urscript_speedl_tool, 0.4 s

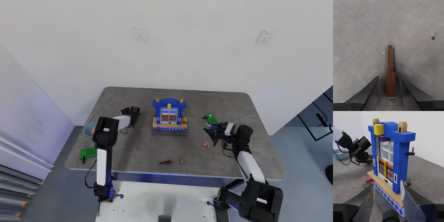R 233 647 419, -80 14 59, 59 3 80, 32. L -285 873 640, -42 71 57, 81 1 58, 27. Camera 890, 1 77 64, 100 -1 0

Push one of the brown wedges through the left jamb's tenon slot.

speedl(in_tool([0.000, 0.000, 0.000, 0.00, 0.00, 0.00]), a=5) # right
rq_move(163) # right
speedl(in_tool([-0.001, 0.001, 0.001, -0.02, 0.00, -0.01]), a=5) # left
rq_move(255) # left
